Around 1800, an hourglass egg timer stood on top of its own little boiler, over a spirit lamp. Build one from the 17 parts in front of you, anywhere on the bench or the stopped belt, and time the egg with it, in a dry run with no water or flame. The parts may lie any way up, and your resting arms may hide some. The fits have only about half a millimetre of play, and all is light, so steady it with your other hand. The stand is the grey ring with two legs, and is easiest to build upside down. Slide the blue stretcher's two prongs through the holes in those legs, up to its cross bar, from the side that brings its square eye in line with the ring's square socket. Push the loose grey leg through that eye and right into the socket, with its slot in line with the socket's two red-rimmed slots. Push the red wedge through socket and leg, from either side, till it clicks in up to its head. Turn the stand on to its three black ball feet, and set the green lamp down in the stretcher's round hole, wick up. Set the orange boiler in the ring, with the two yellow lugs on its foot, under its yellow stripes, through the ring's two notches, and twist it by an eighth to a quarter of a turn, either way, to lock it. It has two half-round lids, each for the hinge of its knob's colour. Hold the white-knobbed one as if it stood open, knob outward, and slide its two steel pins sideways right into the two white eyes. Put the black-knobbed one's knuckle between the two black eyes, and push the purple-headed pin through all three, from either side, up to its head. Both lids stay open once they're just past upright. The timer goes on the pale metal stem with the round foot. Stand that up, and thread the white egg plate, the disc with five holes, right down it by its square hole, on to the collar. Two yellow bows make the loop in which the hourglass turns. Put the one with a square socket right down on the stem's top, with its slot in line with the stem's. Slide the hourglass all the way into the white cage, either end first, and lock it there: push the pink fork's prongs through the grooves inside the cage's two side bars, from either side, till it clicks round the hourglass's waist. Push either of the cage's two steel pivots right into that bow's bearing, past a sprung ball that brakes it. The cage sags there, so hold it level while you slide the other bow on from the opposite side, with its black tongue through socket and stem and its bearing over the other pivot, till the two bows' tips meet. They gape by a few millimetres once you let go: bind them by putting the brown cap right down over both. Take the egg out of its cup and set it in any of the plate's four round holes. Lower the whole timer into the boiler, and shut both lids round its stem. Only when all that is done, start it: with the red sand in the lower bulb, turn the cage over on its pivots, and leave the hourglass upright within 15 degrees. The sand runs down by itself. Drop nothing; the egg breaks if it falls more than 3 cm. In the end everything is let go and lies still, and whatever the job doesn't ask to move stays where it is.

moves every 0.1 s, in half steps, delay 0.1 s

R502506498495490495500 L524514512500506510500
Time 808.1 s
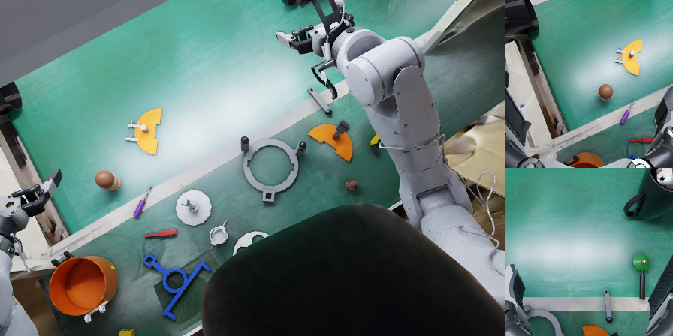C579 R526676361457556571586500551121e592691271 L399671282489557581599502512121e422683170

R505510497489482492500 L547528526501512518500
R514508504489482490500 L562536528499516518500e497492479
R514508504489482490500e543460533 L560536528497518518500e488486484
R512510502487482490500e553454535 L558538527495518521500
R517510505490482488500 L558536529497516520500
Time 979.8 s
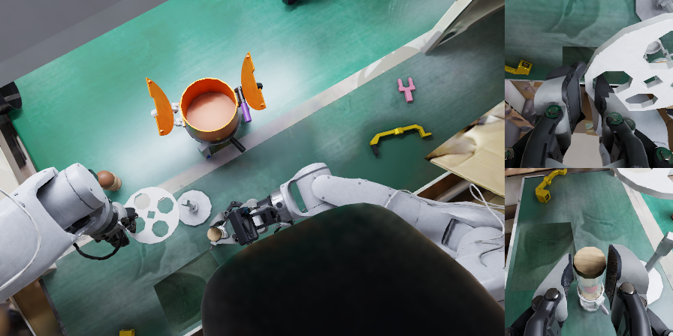C579 R479720255411526463462500592031e610694254 L436712256509598485581501558007e413593213

R500514498
R500516498e500494512
R498516498e500494514
R502516500
R502516502
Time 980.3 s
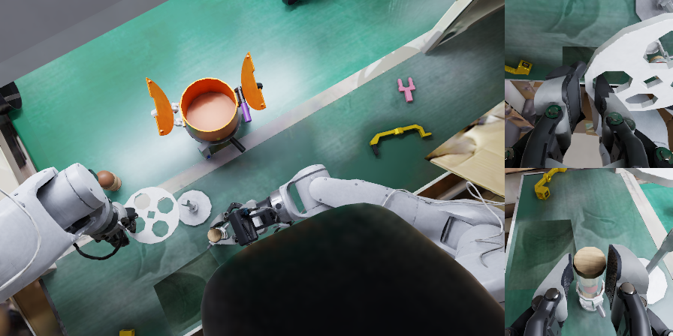C579 R479723254411525463462500592031e610694255 L436712256509598485581501558007e413593213

R500518500
R500516500
R500514498
R500516500
R500516498
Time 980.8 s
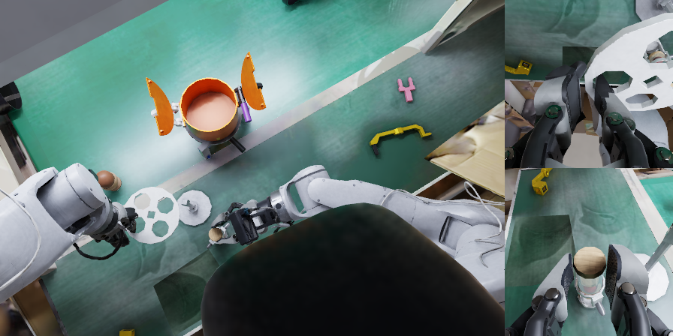C579 R479726255411526463462500592031e609694255 L436712256509598485581501558007e413593213

R498514498e498496510
R498516498e498496512
R502516500
R502516502
R500516502
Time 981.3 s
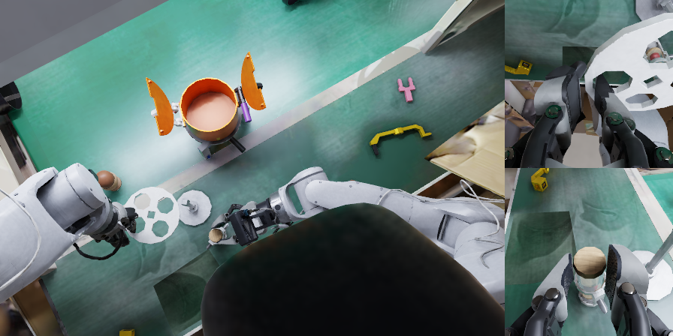C579 R479730254411525463462500592031e609694256 L436712256509598485581501558007e413593213

R500516500
R500514500
R500514500
R498514498
R498514498
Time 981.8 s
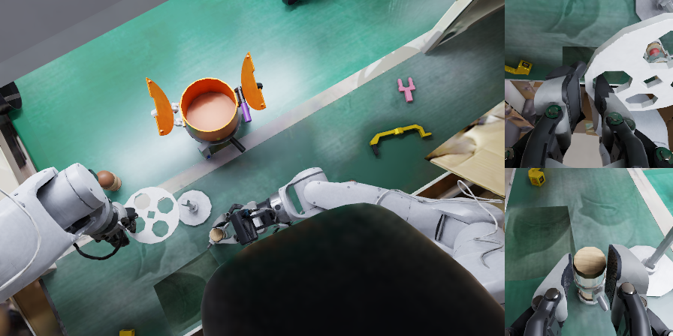C579 R479733255411526463462500592031e608694256 L436712256509598485581501558007e413593213

R500516498
R500516500
R500508500
R500506498
R500506498
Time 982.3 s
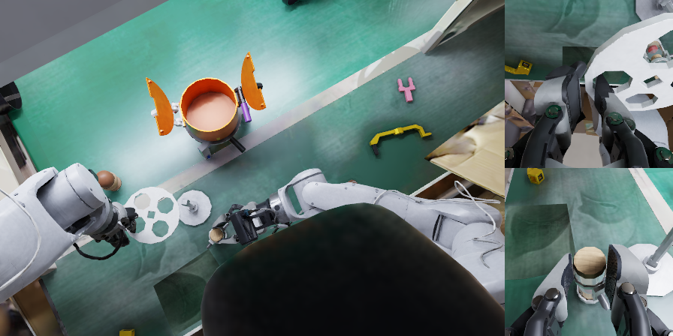C579 R479735255410525463462500592031e607695256 L436712256509598485581501558007e413593213

R500506498
R500506498
R502506498
R502506498
R500500500
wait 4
R500500500500500502520
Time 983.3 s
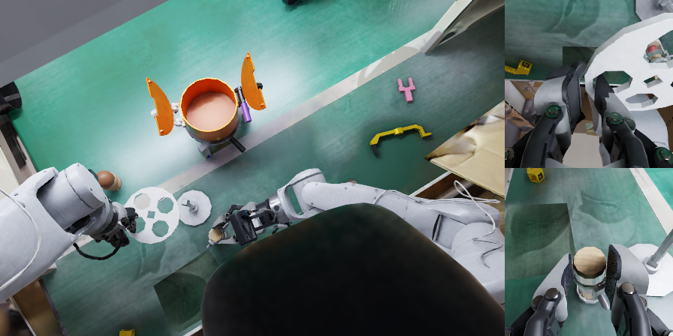C579 R478735255411526463462500592031e607695256 L436712256509598485581501558007e413593213

R500500500500500502520
R500500500500500500514
hold
R500496500
hold
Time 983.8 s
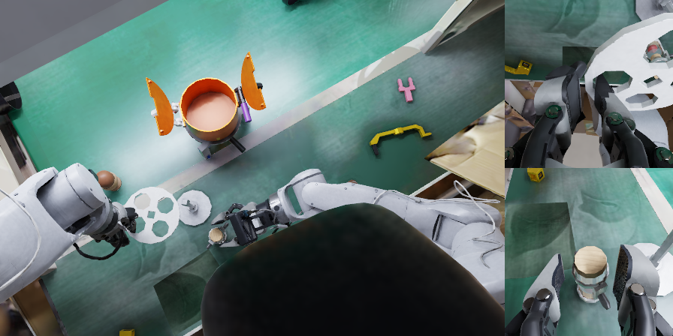C579 R479735255411526463462500592049e607694256 L436712256509598485581501558007e413593213

hold
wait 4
R511474508
R522448512502498500500
R528460529510484500500
R530488541517470497500
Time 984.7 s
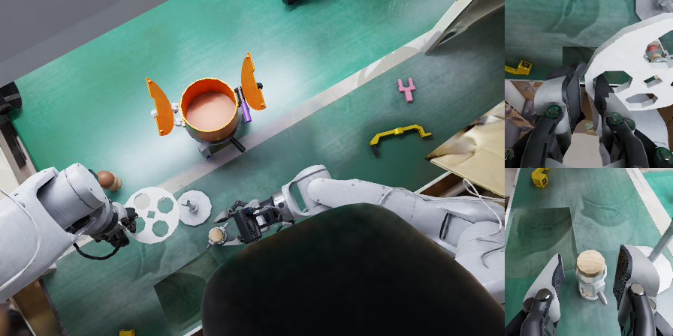C579 R482730256412526460459499591049e609692258 L436712256509598485581501558007e413593213

R527504559519468495500
R523506556519468495500e473458581
R522508554521468495500e468452584
R530512555523466494500
R528510555521468495500 L526506514
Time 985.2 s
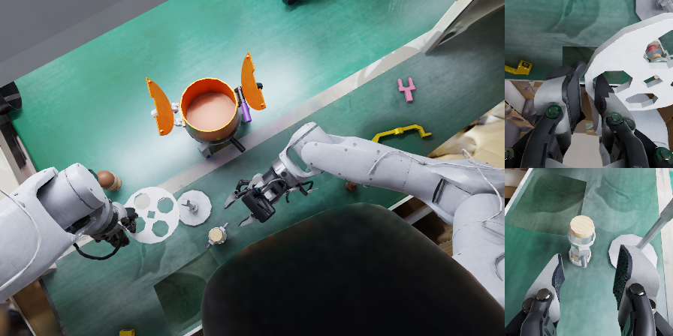C579 R489730267428536441433488573049e604684274 L436712256509598485581501558007e414593213

R524508550521470495500 L552512528500500498493
R516506537515480496500 L545510523
R518506537515480496500 L543512523
R528510541517472497500e462442547 L552514530500500498493
R520506538514480498500e467444541 L543510523
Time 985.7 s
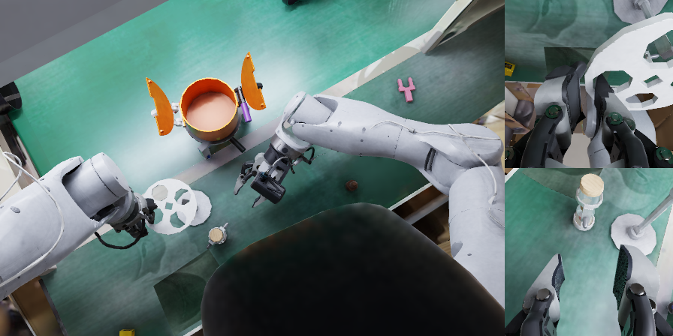C579 R496732276444547431418481553049e597672288 L446714262510598486581500558007e416595220

R527508545519480497500 L520522511
R539510549519472495500 L511538508
R524504540515482496500 L508530503
R526502539514486498500e481458519 L504512501
R544506541514482498500e485454520
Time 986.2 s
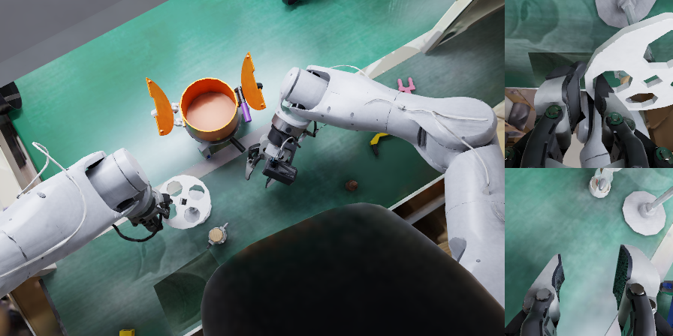C579 R503734286458557429409476534049e590661295 L451720264511598485582500558007e418600226

R552508555519482495500
R552506553517490497500 Le509490506
R555502547515496496500 Le511490506
R561502548513500496500 L496498501
R540500531508500499500
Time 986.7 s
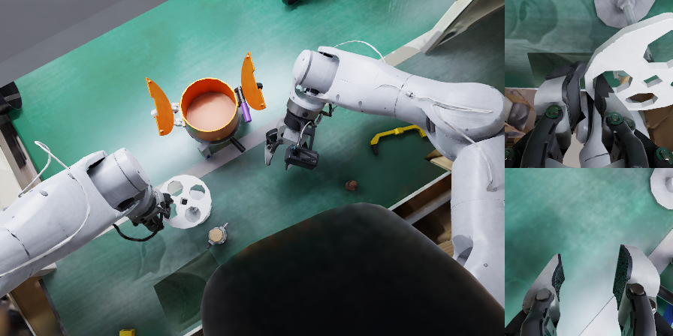C579 R517735298467567434406475522049e591652298 L452720265511598485582499558007e419599227

R540500529506506499494e524474502
R554498533509510497494e537470498
R568498545511512496500
R544496529507508497500
R542498529509510497500
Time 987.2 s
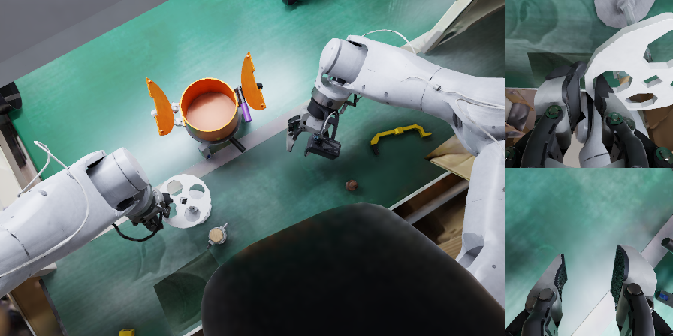C579 R529735306464572441407475526043e600647297 L451720265511598486582499558007e419599227

R551498534510514500500
R564496543511518498500
R542496529508512499500
R540498531512506500494 Le508492503
R549500538516504499494 Le510492504
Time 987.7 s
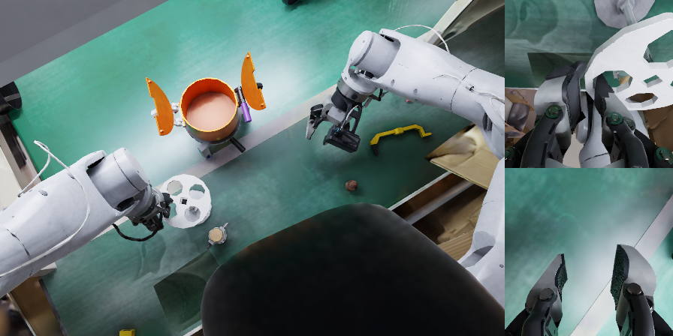C579 R540735314460577451409474533042e610644294 L452720265511598486582499558007e419598227

R559500548519504497500
R540500531512502498500
R540502531514500498500
R549506538521494497500
R562508544523494496500
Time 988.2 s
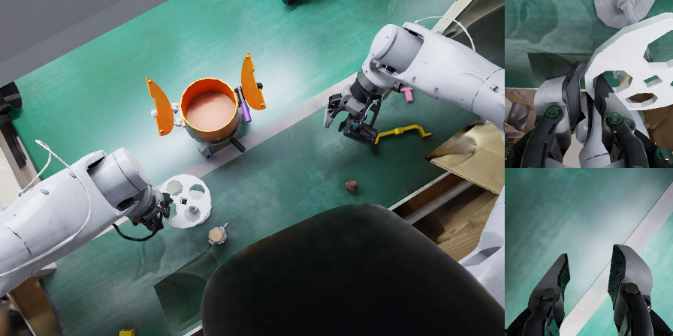C579 R552735324461584463409471530038e616642291 L451720265511598486582499558007e420598227

R538504528515498496500
R539506524513496494500
R550510530519490493500
R561512538523490494500
R563514534522490491500
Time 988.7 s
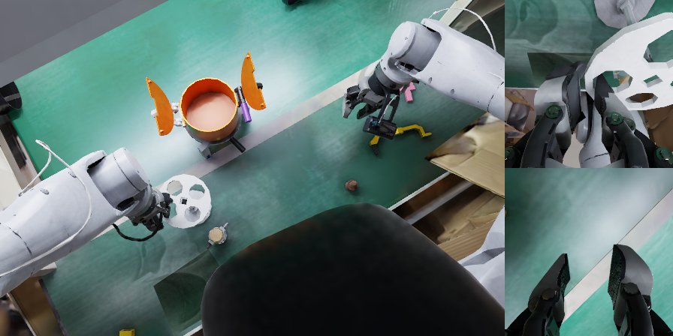C579 R564738332467591476406471519038e620640289 L451720265511598486582499558007e420598227

R566514531520490489500
R566514529520490489500
R540508518511494494500
R540508514509494493500
R555512521516490490500
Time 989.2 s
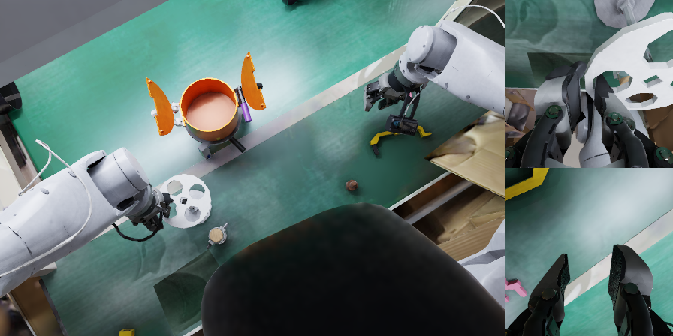C579 R579741339476596488403477507038e624639286 L451720265511598486582499558007e420598227

R571516525518490489500
R545512513511494494500
R545510513509496491500
R558514517514492488500
R566516520514492486500
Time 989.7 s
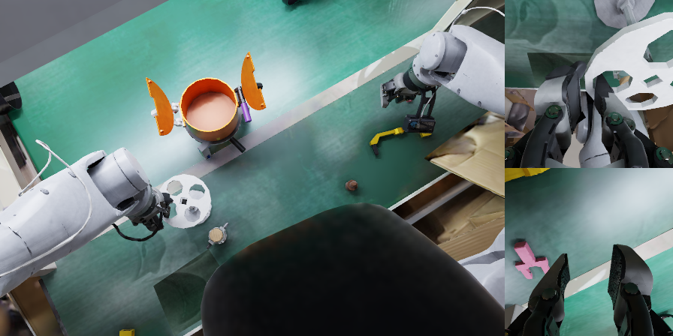C579 R592744344485599499401485497038e627639283 L451720265511598486582499558007e420598227

R547512511509494491500
R537508510507496493500
R537508510507496493500
R535508510507496493500
R529508507507496495500
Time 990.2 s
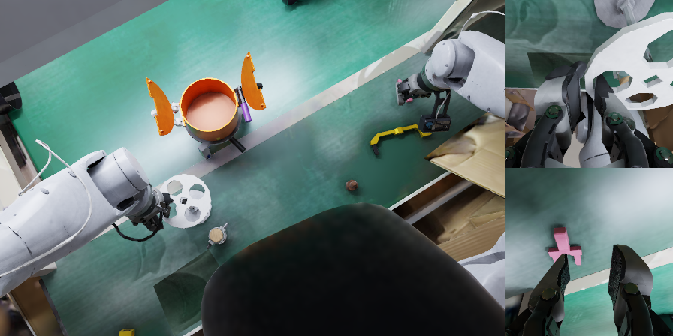C579 R603747348493600507401494491038e629639281 L451720265511598486582499558007e420598227

R524508504505498497500
R520506501503498496500
R516504502
R514504504503498496500
R514504504
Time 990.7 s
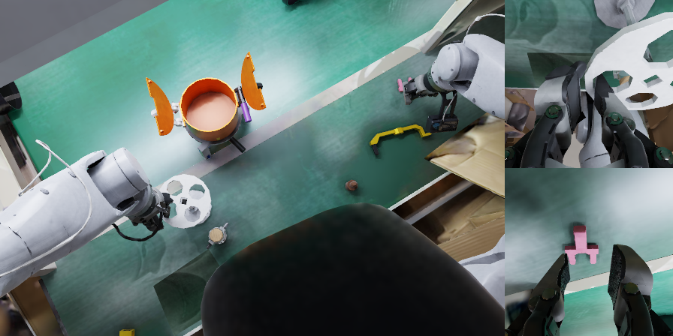C579 R608748349496599510401497488038e630639280 L451720265511598486582499558007e420598227

R512504502503498496500
R514504502
R508504499
Re497492504
Re497492504
